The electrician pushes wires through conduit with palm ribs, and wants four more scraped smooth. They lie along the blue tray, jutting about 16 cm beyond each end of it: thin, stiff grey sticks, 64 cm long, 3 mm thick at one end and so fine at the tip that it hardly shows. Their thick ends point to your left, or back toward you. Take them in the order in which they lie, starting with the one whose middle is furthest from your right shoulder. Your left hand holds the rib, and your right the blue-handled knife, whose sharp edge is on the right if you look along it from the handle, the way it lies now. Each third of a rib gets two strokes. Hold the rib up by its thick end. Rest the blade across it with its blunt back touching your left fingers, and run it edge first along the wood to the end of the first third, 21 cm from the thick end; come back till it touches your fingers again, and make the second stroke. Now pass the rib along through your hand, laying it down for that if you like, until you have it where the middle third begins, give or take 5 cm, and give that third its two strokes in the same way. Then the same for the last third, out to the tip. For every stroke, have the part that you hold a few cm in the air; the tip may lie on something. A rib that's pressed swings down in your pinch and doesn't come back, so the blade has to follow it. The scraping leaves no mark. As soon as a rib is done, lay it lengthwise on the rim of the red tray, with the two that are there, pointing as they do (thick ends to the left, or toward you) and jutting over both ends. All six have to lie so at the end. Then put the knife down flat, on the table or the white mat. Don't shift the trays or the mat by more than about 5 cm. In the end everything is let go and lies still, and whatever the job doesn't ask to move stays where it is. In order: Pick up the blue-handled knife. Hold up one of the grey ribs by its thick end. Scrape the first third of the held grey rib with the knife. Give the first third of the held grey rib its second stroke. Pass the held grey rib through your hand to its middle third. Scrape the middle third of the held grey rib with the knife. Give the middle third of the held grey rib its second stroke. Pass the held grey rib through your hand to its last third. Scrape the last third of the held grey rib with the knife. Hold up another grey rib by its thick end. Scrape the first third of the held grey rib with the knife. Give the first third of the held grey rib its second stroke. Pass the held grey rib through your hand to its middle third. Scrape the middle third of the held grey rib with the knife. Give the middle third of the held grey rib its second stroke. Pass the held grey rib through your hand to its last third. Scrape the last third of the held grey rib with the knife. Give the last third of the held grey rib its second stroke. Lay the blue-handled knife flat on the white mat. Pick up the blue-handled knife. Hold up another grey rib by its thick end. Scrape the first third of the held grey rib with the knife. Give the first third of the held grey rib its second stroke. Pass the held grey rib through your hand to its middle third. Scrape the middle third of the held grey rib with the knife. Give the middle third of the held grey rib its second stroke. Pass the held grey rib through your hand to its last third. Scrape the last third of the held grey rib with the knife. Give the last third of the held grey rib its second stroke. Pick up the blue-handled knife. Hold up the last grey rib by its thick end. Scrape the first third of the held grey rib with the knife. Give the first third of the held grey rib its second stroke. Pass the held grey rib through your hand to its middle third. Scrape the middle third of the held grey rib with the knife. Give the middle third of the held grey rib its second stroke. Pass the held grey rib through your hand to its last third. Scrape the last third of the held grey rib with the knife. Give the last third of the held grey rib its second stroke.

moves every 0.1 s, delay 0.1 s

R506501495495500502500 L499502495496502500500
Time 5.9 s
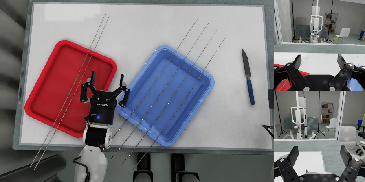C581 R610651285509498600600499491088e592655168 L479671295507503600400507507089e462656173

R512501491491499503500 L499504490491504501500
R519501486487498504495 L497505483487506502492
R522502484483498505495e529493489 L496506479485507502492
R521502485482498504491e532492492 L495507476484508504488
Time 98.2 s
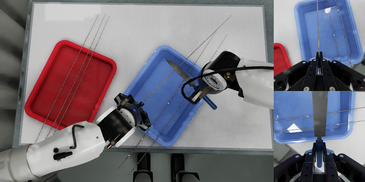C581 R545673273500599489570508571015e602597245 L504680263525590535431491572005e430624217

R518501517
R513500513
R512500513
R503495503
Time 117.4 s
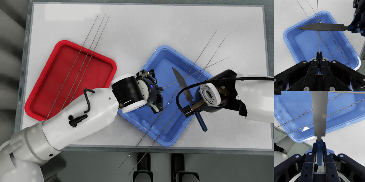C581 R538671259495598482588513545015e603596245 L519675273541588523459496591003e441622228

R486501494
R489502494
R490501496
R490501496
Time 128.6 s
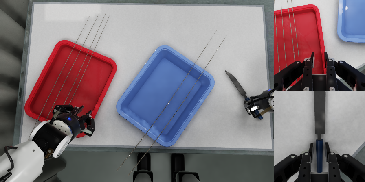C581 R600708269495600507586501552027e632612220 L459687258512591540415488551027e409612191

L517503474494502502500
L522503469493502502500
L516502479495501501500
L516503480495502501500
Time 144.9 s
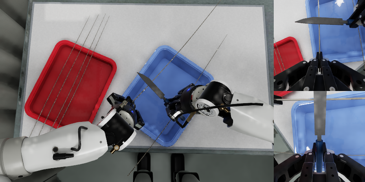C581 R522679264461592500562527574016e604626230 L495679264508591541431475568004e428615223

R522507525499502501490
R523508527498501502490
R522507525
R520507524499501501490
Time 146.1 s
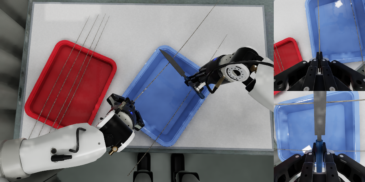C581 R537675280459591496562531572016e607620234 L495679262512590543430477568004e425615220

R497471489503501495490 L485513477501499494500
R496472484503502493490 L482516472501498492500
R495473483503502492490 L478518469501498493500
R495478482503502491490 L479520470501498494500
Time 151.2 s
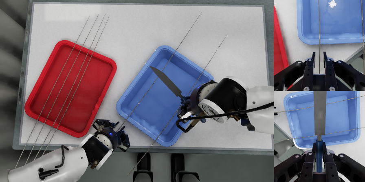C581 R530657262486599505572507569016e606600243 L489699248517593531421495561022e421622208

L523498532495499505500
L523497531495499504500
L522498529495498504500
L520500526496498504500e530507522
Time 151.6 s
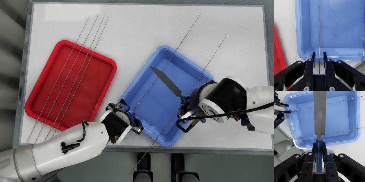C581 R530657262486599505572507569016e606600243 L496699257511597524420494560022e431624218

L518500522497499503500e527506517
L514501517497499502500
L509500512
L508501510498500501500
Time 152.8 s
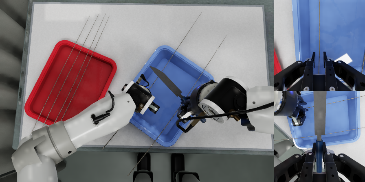C581 R530657262486599505572507569016e606600243 L505701269504599515419494558022e448626229

hold
hold
hold
R500500499 L499510500
R500500499499499499490 L500520500
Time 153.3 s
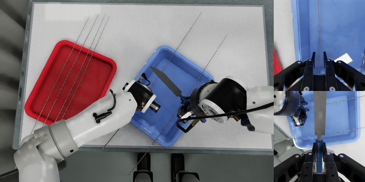C581 R530657262486599505572507569016e605600243 L506701270503599514419494559022e450627230

L500520498500500500496
R500500500498500498490 L501516498
R500500499498500498490 L500509499500500500479
R499499500498499498490e495491504 L500503499500500500480
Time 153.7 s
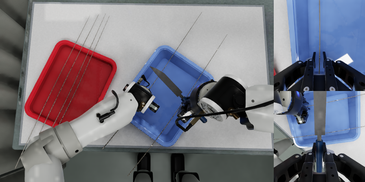C581 R530658262488599503572507569016e605599243 L506708270503599514419494558015e451629229

Re497490503 L500487499501500500491
L499472498502501499500
L496464497505503497500
L494464496508505495500
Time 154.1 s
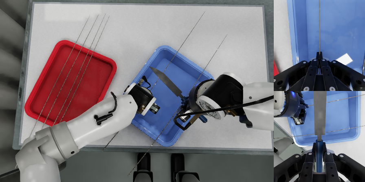C581 R530657262489599502572506569016e604597244 L506701269505599516420494560004e448627229

L493466494508505495497
L493467491510507493497
L492467488512509491497
L492481491507505495497
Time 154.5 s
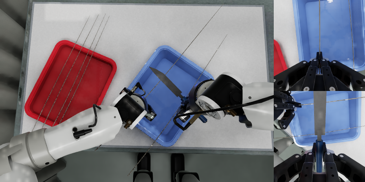C581 R530657262489599502572507569016e603597244 L505687266517595527426494567004e437622225

R492508492 L493488493505503496497
R483516483e485508502 L496486493507505495497
R478521477e480513501 L495491495504503497497
R480520479 L497498498e496503493
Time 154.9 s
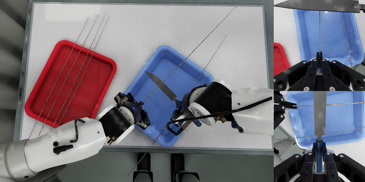C581 R526661258489599502572506569016e600599245 L504681263525591534430493571004e429620220

R483518482 Le500504496
R486514485
R491509490
R493508493
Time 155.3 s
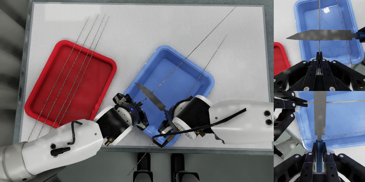C581 R519668251489599501572507570016e594604245 L503681263526590534430493572004e428620219

R494509494
R494508494
R496507495
R496506496
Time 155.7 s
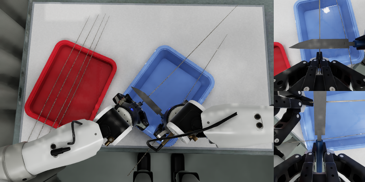C581 R516670249489599502571507570016e591606244 L503681263526590534431493572004e428620219

R497506496
R496505496
R497506496e497510496
R498504497e499510496
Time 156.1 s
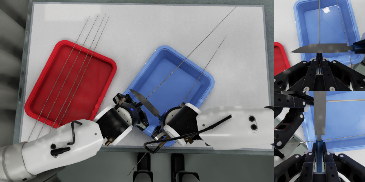C581 R515672248490599502571506570016e590608244 L503681263526590534430493572004e428620219

R499502497
hold
hold
hold
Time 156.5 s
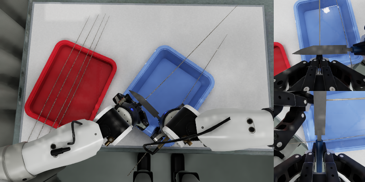C581 R515673247490599502572506570016e589610243 L503681263526590534430493572004e428620219

R499500500499500499490
hold
hold
hold
hold
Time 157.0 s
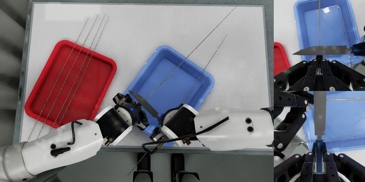C581 R515673247490600501572506570016e589610243 L503681263526590534430493572004e428620219

hold
R501500500498500498490
R501500500498500497490
hold
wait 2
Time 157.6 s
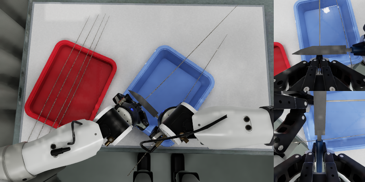C581 R514673248492600499572506570016e588609243 L503681263526590534430493571004e428620219

hold
hold
R501501499499500499490
R501501499498500498490
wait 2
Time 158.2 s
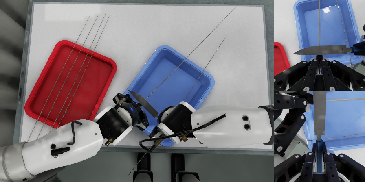C581 R515673247494600498572506569016e587609244 L503681263526590534430493571004e428620219

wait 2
L501498502500500500509
L503497504
L502498503
L501498502
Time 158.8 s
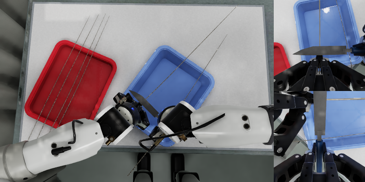C581 R515673248494600498572506569016e587609244 L504681263526590534430493572004e429620219

L501499501
L501499501
L501499501
L501499501
L501499501
hold
R504498505
R509497510
R518496518
R525495526
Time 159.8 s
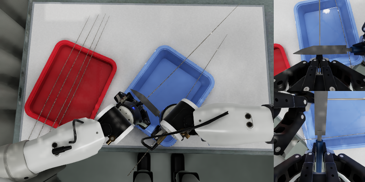C581 R518673250494600497570507571016e590608244 L504680264526590534431493572004e429620220

R529496530
R530497530
R524498524
R523498524
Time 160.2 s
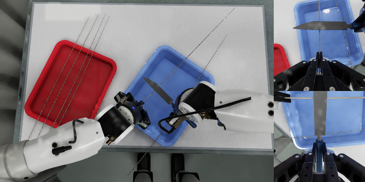C581 R528672259494600497571506570016e598605243 L504680264526590534431493572004e429620220

R525499527500501501490
R525499526
R525500526
R527500527
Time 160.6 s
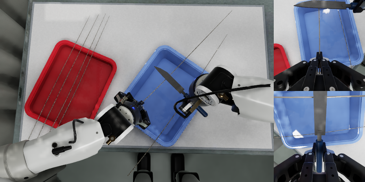C581 R536672267493600496570508571016e603603243 L504680264526590534430493572004e429620219

R525500525
R525500525500502501490
R526501527
R520500520
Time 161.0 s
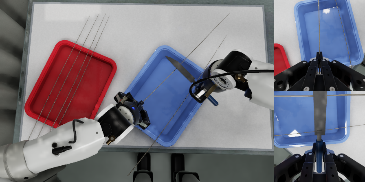C581 R545672276492600495570509571015e606602242 L504680263526590534430493572004e429620219

R514500514
R514500514500501501490
R505495505
R493489494
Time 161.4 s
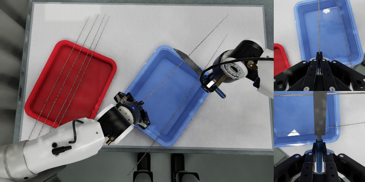C581 R550673281492600494571510570015e608602242 L504680263526590534430493572004e429620219

R482491483
R478495479
R479499480
R479502480
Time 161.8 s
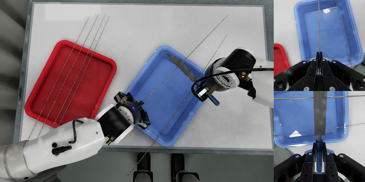C581 R543670274491599495571510569015e607601242 L504680263526590534430493572004e429620219

R477504478
R478504479
R478505479
R476506477
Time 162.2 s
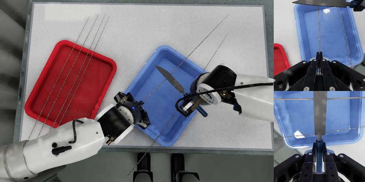C581 R534671265492600495571510569016e602604243 L504680263526590534430493572004e429620219

R477506478
R479505480
R482505483
R484505485
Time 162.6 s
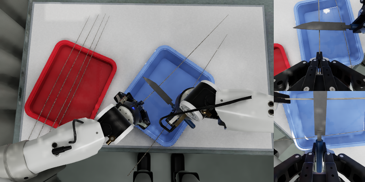C581 R524673255492600495571510570016e596607243 L504680263526590534430493572004e429620219

R487504489
R491502493
R493502494
R494502495
